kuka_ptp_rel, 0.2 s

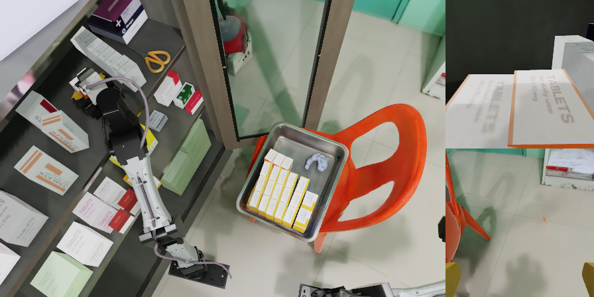R joints -64 91 94 -61 -49 -48, 275 -498 299, 84 3 -54, 2 -100 -3, 94. L joints 31 104 130 -30 -28 -1, 377 555 521, 49 87 -5, 87 -50 -2, 54. Camera -19 -5 1251, 36 19 -91, 23 -97 -11

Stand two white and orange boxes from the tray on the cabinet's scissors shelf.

L: PTP_REL {A1 0.22, A2 0.24, A3 -0.12, A4 -0.65, A5 0.31, A6 -0.42}
L: GRIP(49.2)
